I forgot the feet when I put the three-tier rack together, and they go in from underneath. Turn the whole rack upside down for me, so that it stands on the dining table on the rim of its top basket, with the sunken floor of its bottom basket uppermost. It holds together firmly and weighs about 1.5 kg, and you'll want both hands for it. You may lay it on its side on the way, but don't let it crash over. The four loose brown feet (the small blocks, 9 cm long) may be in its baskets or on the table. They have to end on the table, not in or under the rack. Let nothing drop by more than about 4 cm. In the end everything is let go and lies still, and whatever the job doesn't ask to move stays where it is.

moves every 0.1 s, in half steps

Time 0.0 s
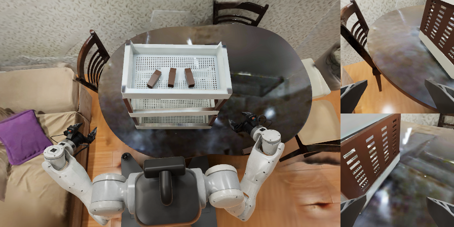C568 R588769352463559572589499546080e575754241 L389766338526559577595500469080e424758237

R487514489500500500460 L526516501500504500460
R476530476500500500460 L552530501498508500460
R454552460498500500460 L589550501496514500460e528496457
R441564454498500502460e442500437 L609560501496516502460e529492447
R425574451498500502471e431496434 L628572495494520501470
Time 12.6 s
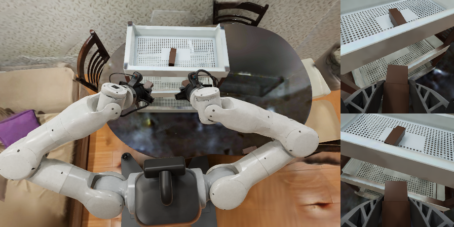C568 R515697356481572566595498530031e600668295 L473697356534573559586501449031e386660277

R509632467487502495490 L477624454494504503490
R514638481488504497490 L476632464494502503490
R517640484488504499490 L475634472494502503490
R521640490490504499490 L476636478492504501490
R523640494490504499490 L474636484492502501490
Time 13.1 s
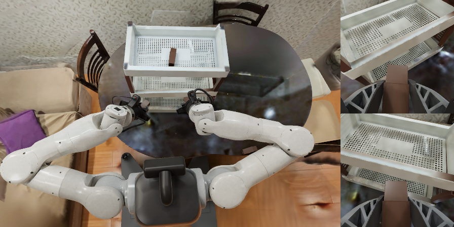C568 R519727354484577562596497528031e604678295 L467726350534575557585502447031e379674273

R527642493490506501490 L473638491494502501490
R532642495492506501490 L473638493494502501490e487566491
R533642493492506501490 L469638495494500499490e491564493
R535640492492506501490 L468636499494500499490
R539638492494506501490 L464638500494500501490
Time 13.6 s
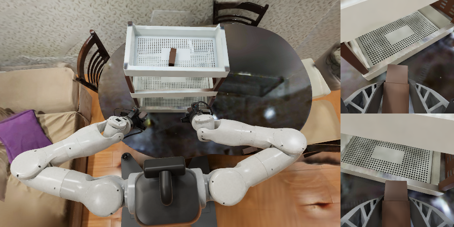C568 R526764355486579560597499524031e606691293 L460763350535577554583501445031e377689273

R541638490e506554483 L462638502
R543636486498504500490e506556483 L462636500496502502490
R546640479498506502490 L460634500e508546519
R544628476 L464620502496502502490e510548517
R538612480 L468610501
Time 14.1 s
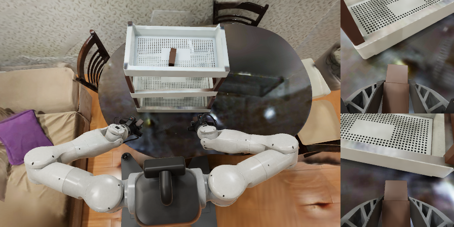C568 R537795353487578561598500521031e607702290 L451795350535578551582500443031e379698278

R527588485500500500490 L476586504
R519572486 L478572500
R507554489e492530501 L488554501498502500490
R501542494e492528501 L494542503
R497532494 L498526504e506520503
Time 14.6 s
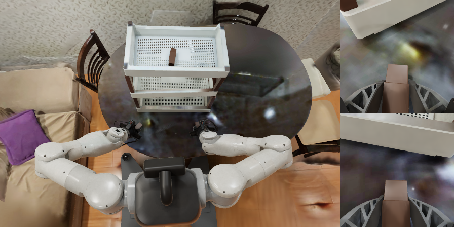C568 R541810351488578561598499521031e605708291 L448810350536579550582499442031e382703283

R496524496 L498518502e504518500
R494508501 L498508504
R496504498 L496506502
R498504498 L494506501
R498504498 L494504499
R498504496 L494504499
R498504496 L494504499
R498504496 L494506499
R498504496 L494504499
R500504496500500502527 L494504499500500502527
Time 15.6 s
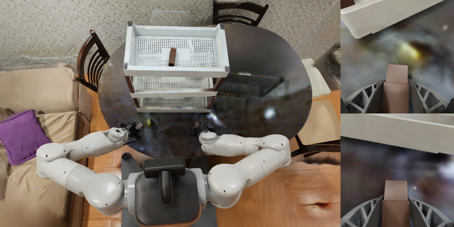C568 R540811351487578562598500521032e604709292 L449811351536578550582499442032e382705282

R499504494500500502527 L494504497500500502527
R497476492506508501532 L496476496500498502527
R495442494514514503515 L500442500502496500509
R482440506531528505506 L519402504504492498500
R482452518547540505500 L531378505504490498500
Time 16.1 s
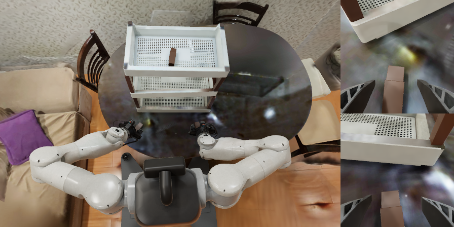C568 R542802353499565576600498504066e603712292 L449800348533580550584500446059e379701278

R468480521553536505500 L547362507506492497500
R471500529554534501500e420612526 L547360509506492497500e489486475
R490500537550530497500e432606501 L551358509506492497500e494492484
R509502529542526496500 L549358507506490497500
R533488531533530493500 L551360505506492497500
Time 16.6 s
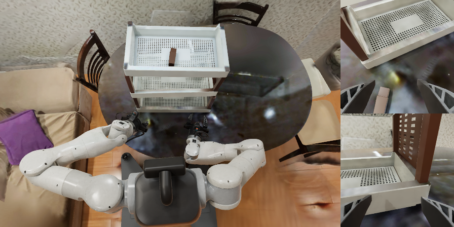C568 R542793366525521595597501475066e589735292 L460768348528579554589499454059e378696275

R553488523527538491500e461604389 L551356509508494499500
R549494509517538490500 L551356511510494499500
R538498502511536493500 L551356511510494499500e521474550
R523492506510528497500e441552454 L550356513510492497500e528472556
R517494506506522497500 L550356515510494497500
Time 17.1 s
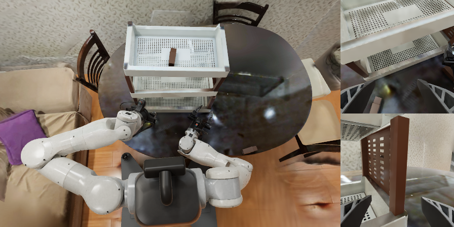C568 R553787371552502585585500448066e578752276 L471735349525578558592499461059e383688287

R504502500502510500500 L546356522512492497500
L545356528512492497500
Re483516468 L546358534512492497500
Re478520460 L544358540514492497500
R501510490 L545366552514492497500
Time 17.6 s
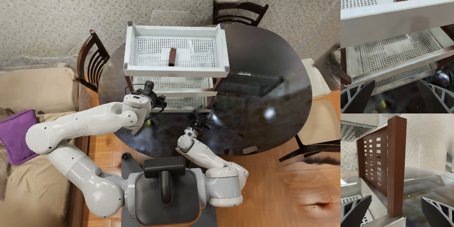C568 R553788371555502584584500445066e573756271 L483702356522573565595500468059e395672299

R498504496 L544372562512492497500e560416518
R502496504e481514468 L544390582512494497500e562422514
R502494504e474518460 L540400599514494497500
R503508494 L537432613512494495500
R500504496 L536452621510496495500
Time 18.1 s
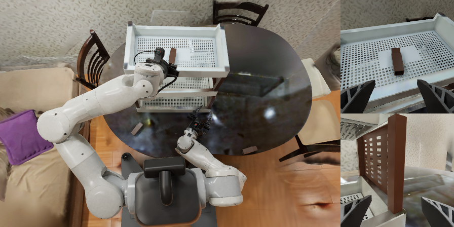C568 R553788371555502584584500445066e570758267 L494679380521565573596500471059e411660306

R502496504e475512468 L532486621508496497500
R502496504e468516461 L528506618506496497500
R501508494 L521534592
R500504496 L513546573
R504496502 L509558545494498501500
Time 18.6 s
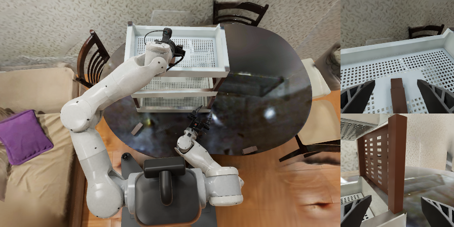C568 R553788371555502584584500445066e567759263 L499684403521563575596500473059e424664314

R504496502e473510471 L505562530488498503500
Re469510469 L504548518490500503500
R499508494 L503534514492500501500
L501516508
R504498504 L500504504
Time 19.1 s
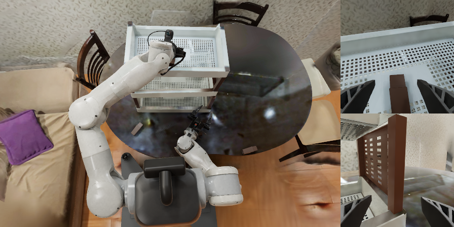C568 R552788371555502584584500445066e564761260 L500694407520569570596500473059e428667317

R502498504
hold
hold
hold
hold
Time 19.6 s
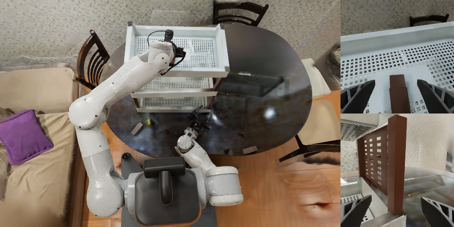C568 R553788371555502584584500445066e563761259 L500694407520569570596500473059e428667317

hold
L502518502494492503500
L504538504488486503500
L507552505486486503500
L503554506486486503500
L500542504490490503500
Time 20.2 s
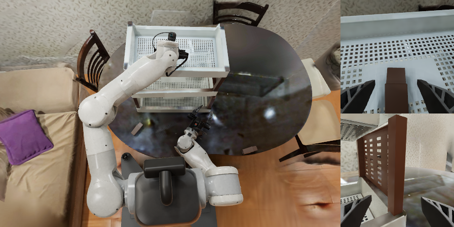C568 R553788371555502584584500445066e563761259 L501703408511575565599500483059e435669319

L500528502494496501500
L496516502496498500460
L498512500498500500460
L500506500500500500460
L500504500500500500470
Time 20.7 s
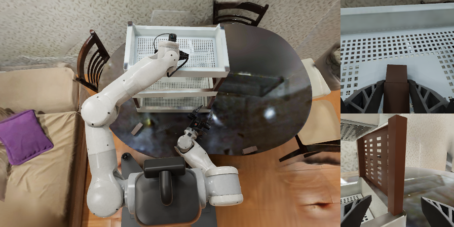C568 R553788371555502584584500445066e563761259 L502705408510576564599500484031e436670319

L498504500498500500471
L498504498498500500471
L498504498
L500504498
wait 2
L498488498502500500490
L498472498506500499490
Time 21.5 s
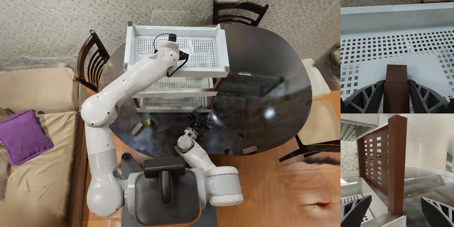C568 R553788371555502584584500445066e563761259 L501705408511576564599500484031e436669319

L498450496512500499490
L497434494516500498490
L499424488518500496490
L498420484520500496490
L495414472520502496490
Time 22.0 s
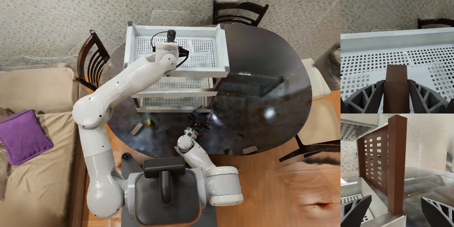C568 R553788371555502584584500445066e563761259 L501690405512567573599500484031e430664316

L494410462520502498490
L491426425510504499490
L491444390500508500490
L486468375498512500490
L485488369500512500490
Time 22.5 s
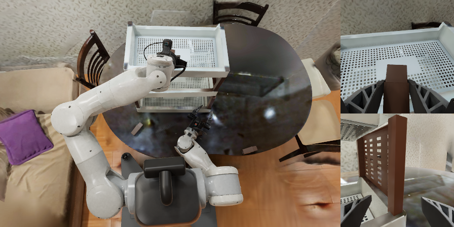C568 R553788371555502584584500445066e563761259 L498679381516565574598500479031e418659309

L481522373498512502490
L482544379498514502490e433488452
L478574400496514502490e435500454
L474590416496512504490
L476612436494510503490
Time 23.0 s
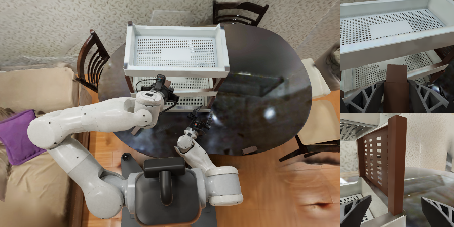C568 R553788371555502584584500445066e563761259 L493695355523568569595500468031e402661300

L477622450494510503490
L476632464494510503490
L477634472494510503490
L476638480492508503490
L477638488492508501490
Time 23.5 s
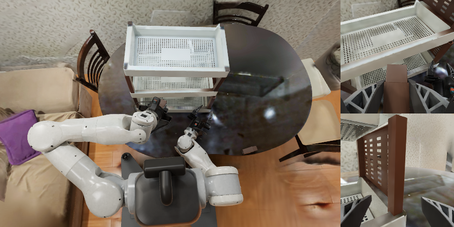C568 R553788371555502584584500445066e563761259 L487727349528571565592501460031e393676298

L477640494492506501490
L476642496492504503490
L476640498492506503490
L474640503494504503490e484582485
L471640507494504503490e488582485
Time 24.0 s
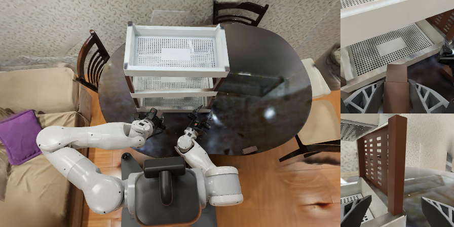C568 R553788371555502584584500445066e563761259 L482761350531573561589501455031e389693296

L474644503492504501490
L471638509494502503490
L471638509494502503490
L477624508496504502490e510558495
L477610508496504502490e509556493
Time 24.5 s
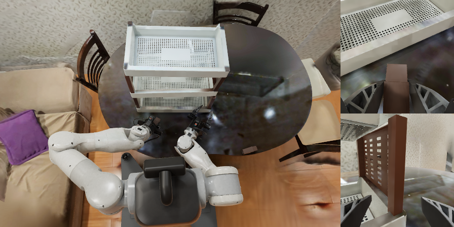C568 R553788371555502584584500445066e563761259 L476794352532576557587500451031e390707295

L484588506
L487572507500502502490
L494554505
L496542502
L500526504
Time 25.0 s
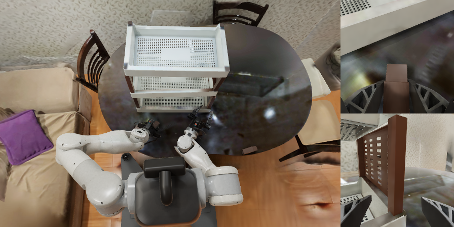C568 R553788371555502584584500445066e563761259 L474808352532577556587500450031e393714295

L500520502
L501510506e502512496
L500502504e499510494
hold
hold
